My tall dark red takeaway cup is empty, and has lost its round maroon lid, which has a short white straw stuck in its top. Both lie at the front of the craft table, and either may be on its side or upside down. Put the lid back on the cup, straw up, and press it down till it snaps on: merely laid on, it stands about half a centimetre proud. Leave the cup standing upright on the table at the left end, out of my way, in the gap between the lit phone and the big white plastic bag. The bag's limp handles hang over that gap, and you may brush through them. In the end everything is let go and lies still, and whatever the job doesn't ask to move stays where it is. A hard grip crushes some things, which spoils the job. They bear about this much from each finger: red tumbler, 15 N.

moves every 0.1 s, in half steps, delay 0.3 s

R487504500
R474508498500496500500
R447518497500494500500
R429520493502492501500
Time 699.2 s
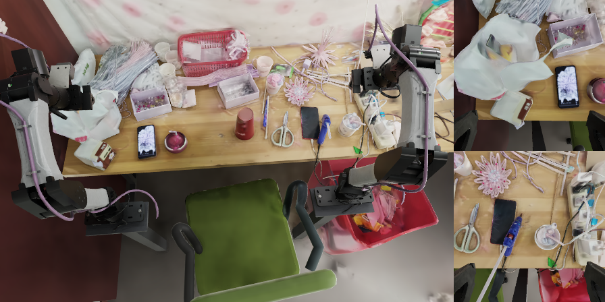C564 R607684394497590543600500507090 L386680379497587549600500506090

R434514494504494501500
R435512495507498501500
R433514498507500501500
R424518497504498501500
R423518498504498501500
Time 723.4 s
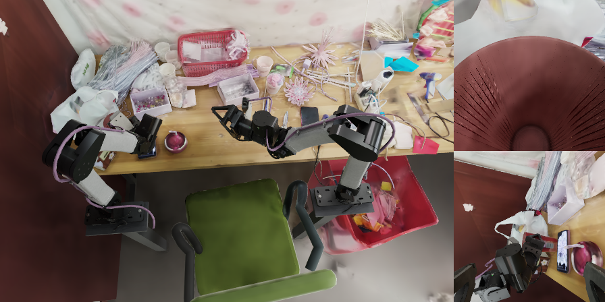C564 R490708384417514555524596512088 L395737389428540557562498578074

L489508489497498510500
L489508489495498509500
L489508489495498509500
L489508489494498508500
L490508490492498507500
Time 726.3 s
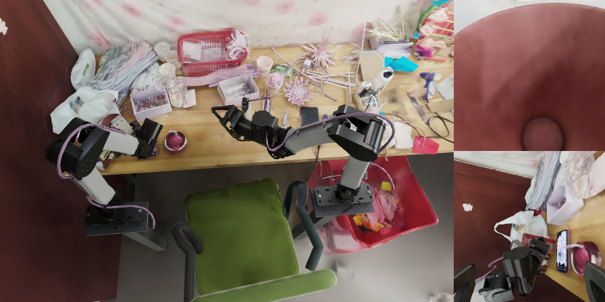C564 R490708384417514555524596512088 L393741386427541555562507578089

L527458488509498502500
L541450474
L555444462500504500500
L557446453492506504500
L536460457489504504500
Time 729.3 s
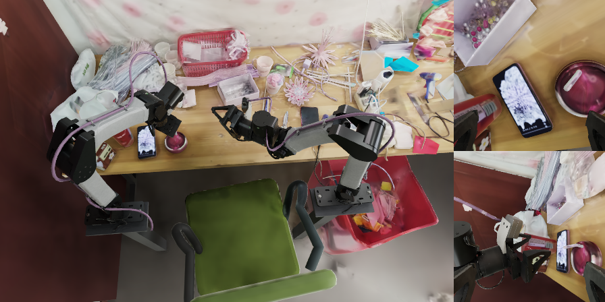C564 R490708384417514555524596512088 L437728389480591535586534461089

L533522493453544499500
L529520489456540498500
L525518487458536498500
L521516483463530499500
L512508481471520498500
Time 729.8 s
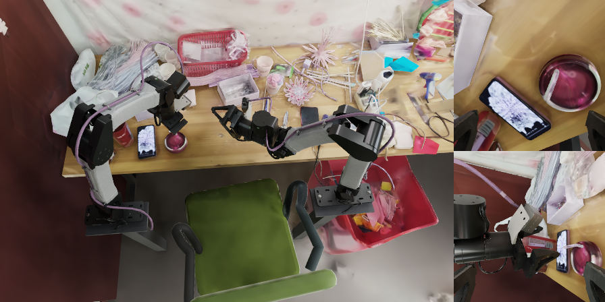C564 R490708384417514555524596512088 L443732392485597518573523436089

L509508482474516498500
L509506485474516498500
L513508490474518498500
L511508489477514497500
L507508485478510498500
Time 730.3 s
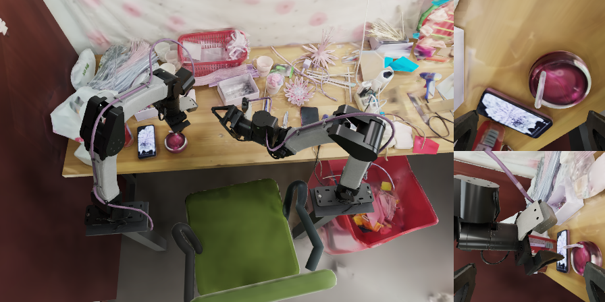C564 R490708384417514555524596512088 L447735393486599504559512420089

L505504484478508498500
L505504486482506496500
L501502486485502496500
L499502484487500497500
L501502486490498497500
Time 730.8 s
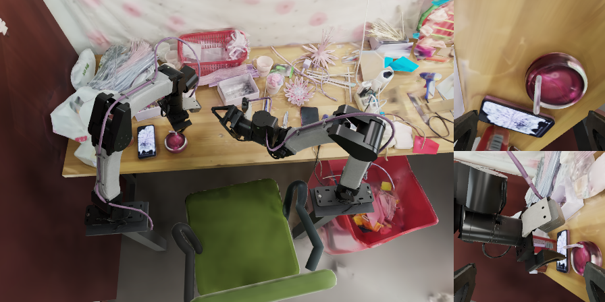C564 R490708384417514555524596512088 L449736394485599497551505414089

L503502487490498497500
L501502488491498498500
L501500493
L501500496
hold
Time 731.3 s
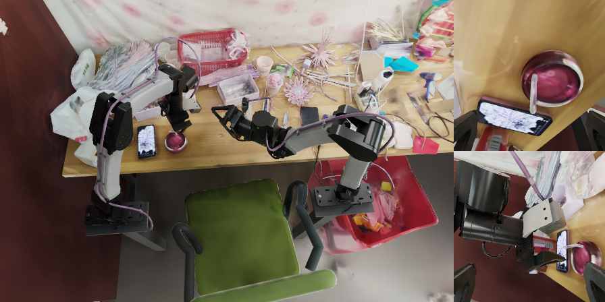C564 R490708384417514555524596512088 L449736393486599493550502414089

hold
hold
hold
L497514500503502500460
L494528501503504500460
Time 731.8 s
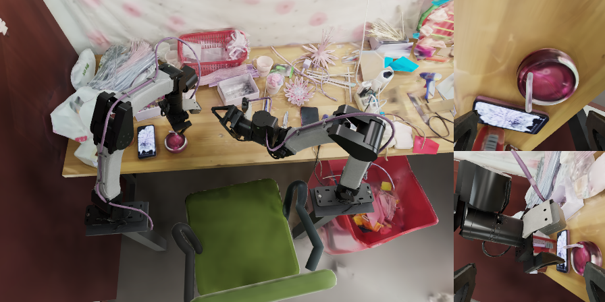C564 R490708384417514555524596512088 L449736392486599491551499414089

L493544499503504500465
L492548501503504500485
L495544506504504498492
L495540509504504498500
L497536508506504499500
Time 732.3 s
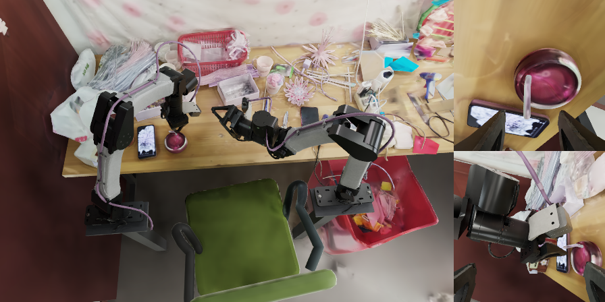C564 R490708384417514555524596512088 L448740391486598490550498413039

L496528505
L498526503
L498524503
L496528502
L494530501
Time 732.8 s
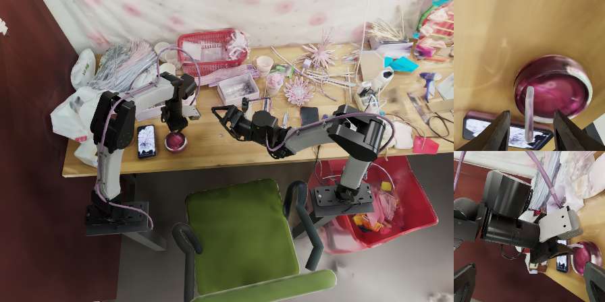C564 R490708384417514555524596512088 L448746391486599491549499413035

L494526501
L494520501
L494514501
L496512499
L494512498
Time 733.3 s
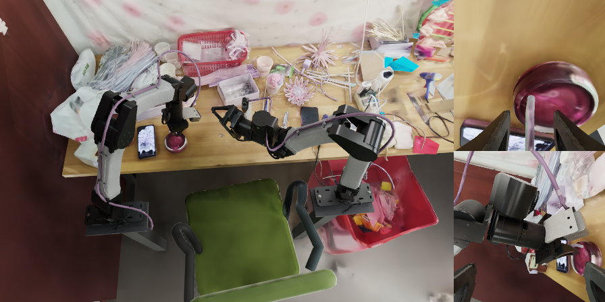C564 R490708384417514555524596512088 L448749391487599491549499413035

L494510498
L496506499
L498502503
L499500504
hold
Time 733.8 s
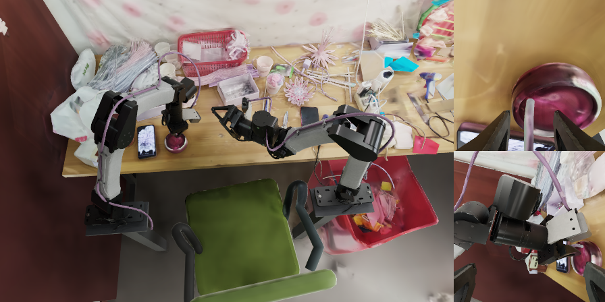C564 R490708384417514555524596512088 L447750391487599491548499413035

hold
hold
hold
L498500499499500502465
L498498499498500499465
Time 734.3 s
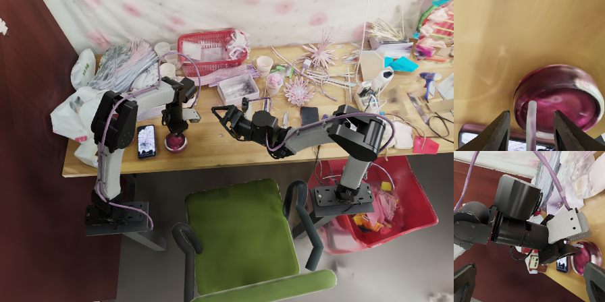C564 R490708385417514555524596512088 L447750391487599492548500412035

L498498499498500499486
L500500497498500499494
L501500498498500499494
L501500498498500499494
hold
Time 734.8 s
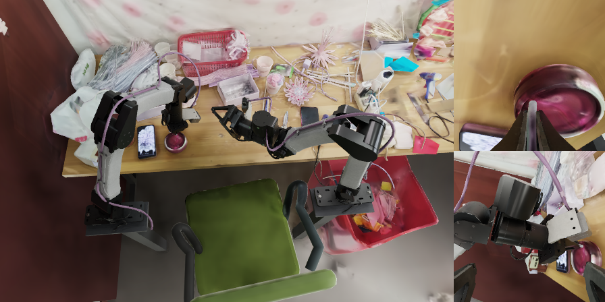C564 R490708385417514555524596512088 L447750391487599492548500412007

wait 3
L498490499
L500480500
L496454499499504502494
L493430502502508501494
L481410505503520500494
L469398504504530498494
L455390503505540496494
L448388505505548496494
L445392503504552498494
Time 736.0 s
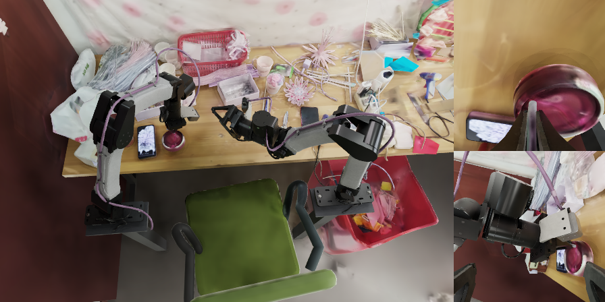C564 R490708385417514555524596512088 L445744391485598490544497410007

L445396503503556500494
L444400500503558500494
L443400499503558500494
L431406497503558500494
L423412498503558500494
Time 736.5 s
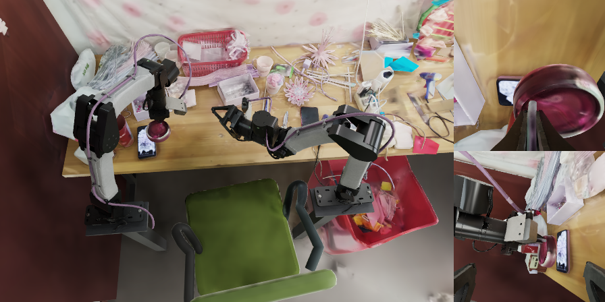C564 R490708385417514555524596512088 L435728392486599494519497402007

L414430496503554500494
L413442498504550501494
L430456499506542499494
L438468495503536500494
L449480493502530501494
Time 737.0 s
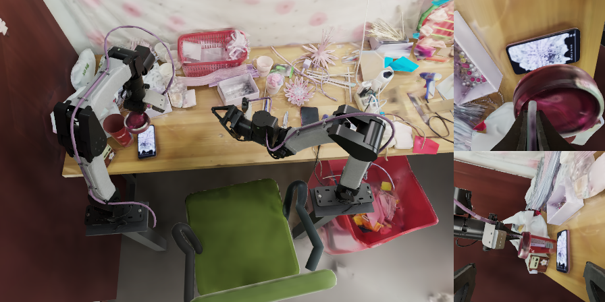C564 R490708385417514555524596512088 L423716393486599497491496400007

L454484494502524501494
L460484496503520500494
L474482498506514499494
L481486498507512501494
L486490499508510499494
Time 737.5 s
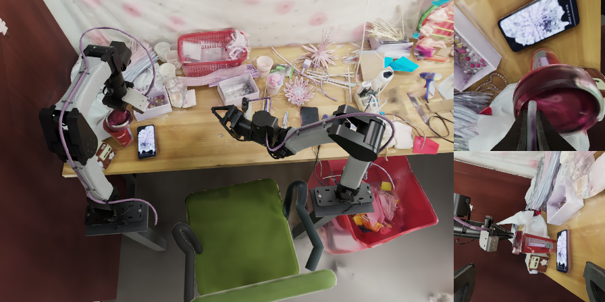C564 R490708385417514555524596512088 L408712393487599499473495404007

L484492501508508499494
L484492505508506499494
L485490506508506499494
L489492504508504499494
L492496504508504499494
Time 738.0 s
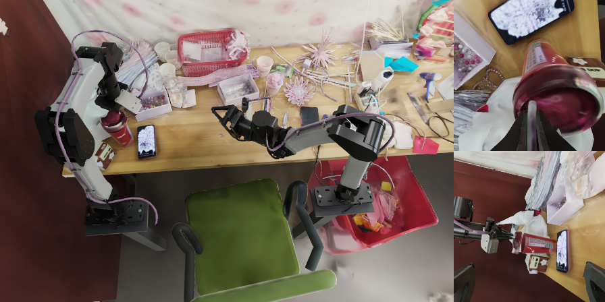C564 R490708385417514555524596512088 L404712392487599498468494406007

L498494503508502499494
L501490506510502500494
L501484506510500500494
L502484504510500500494
L502484501510500500494
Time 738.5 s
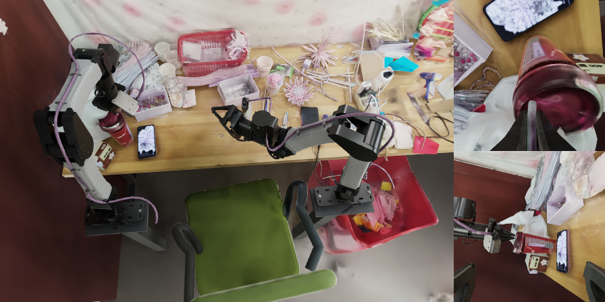C564 R490708385417514555524596512088 L401714392487599498466494406007

L502484501508500499494
L502486501507500501494
L502492504
L502498504
hold
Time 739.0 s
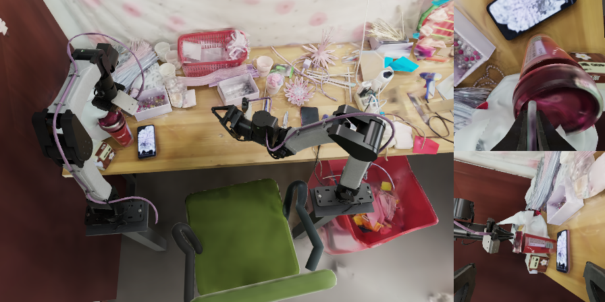C564 R490708385417514555524596512088 L401713393487599501466496406007

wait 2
L503502500
L506506499499500502494
L508508496
L509510495495500504494
L509510495
L508510493
L505510494
L504510495
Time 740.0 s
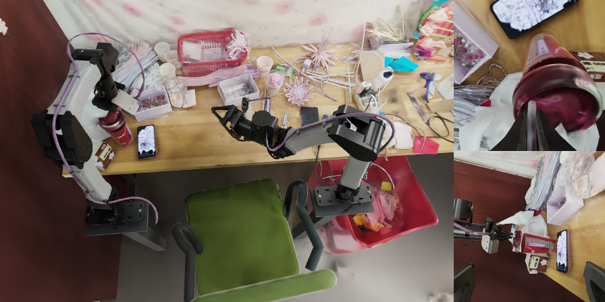C564 R490708385417514555524596512088 L402712393487599503465498406006

L503510492
L505510494
L502510494
L502510494
L499510494
L499508494
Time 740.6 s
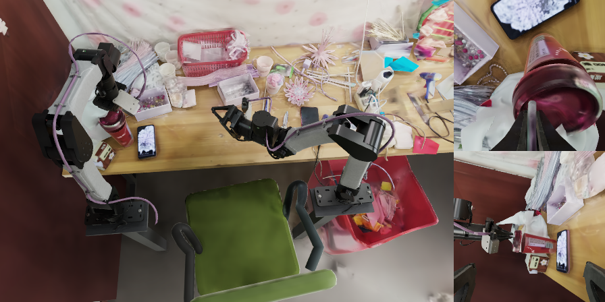C564 R490708385417514555524596512088 L402712393486599503466498406006

L501504496
hold
hold
hold
hold
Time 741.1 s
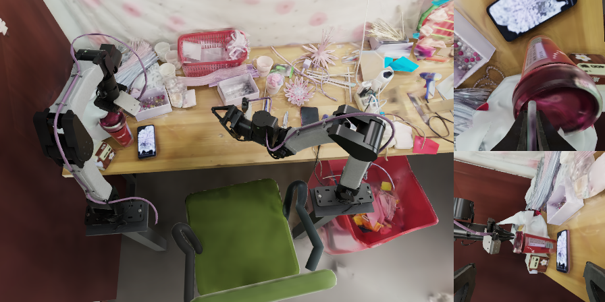C564 R490708385417514555524596512088 L403713392486599501466496406006

L500504500
L502508501
L502514501
L502518504
L501514508
L500512513508500499494
L503514515508500496494
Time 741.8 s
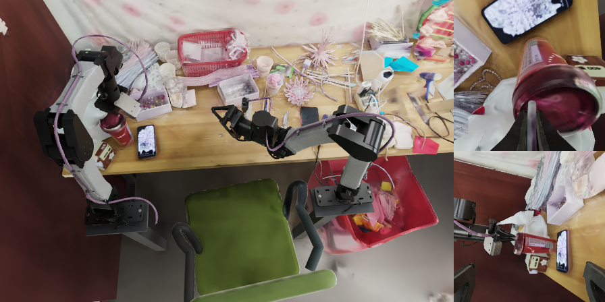C564 R490708385417514555524596512088 L403715391485599498466493406006

L504516511507500498494
L505520514505500496494
L505526514505498496494
L505526514505498496494
L503524512
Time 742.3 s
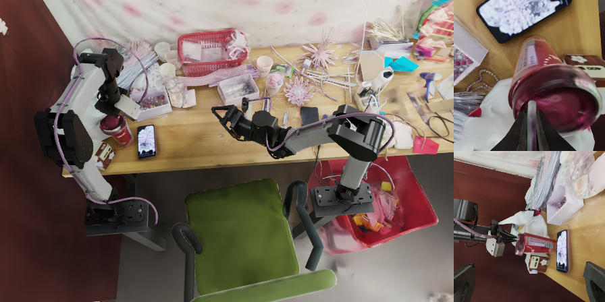C564 R490708385417514555524596512088 L402716390484599499466493406006

L503524512
L502524514
L503524515
L503524515
L503524515
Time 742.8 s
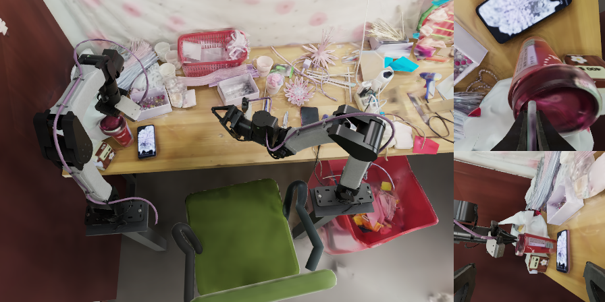C564 R490708385417514555524596512088 L402716390484599500466494406006

L503524515
L503524515
L503524515
L503524515
L503524515
L503524515
L503514510
L502502507505500496494
L502490504507500498494
L502480504511500499494
L504482511512500497494
L505484516512500497494
L505484516512500497494
L505484516512500497494
L505484516512500497494
L505484516512500497494
L503484515512500497494
L503484515511500496494
L502486514510500497494
L503490510507500498494
L502492507
L502494501
L501496498
hold
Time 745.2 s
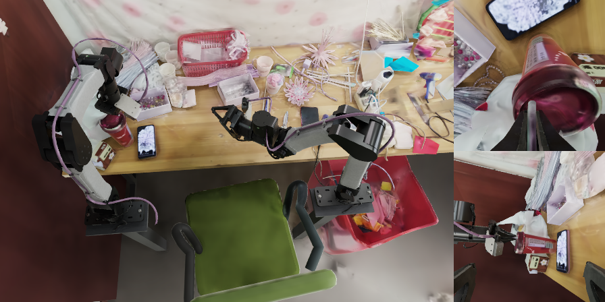C564 R490708385417514555524596512088 L402715392484599504466499406006

hold
L498500496
hold
L498500496
L498500496
L498500496
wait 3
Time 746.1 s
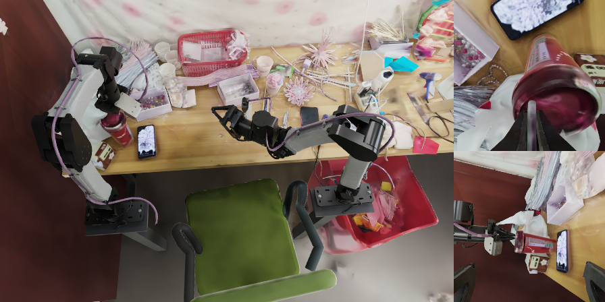C564 R490708385417514555524596512088 L403714392485599505466500406006

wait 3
L500506500
L502510501497500500494
L502516501494500501494
L500522503493500499494
L500526503492500501494
L502532504489500501494
L502532504489500501494
L500532503489500501494
L500530503490500500494
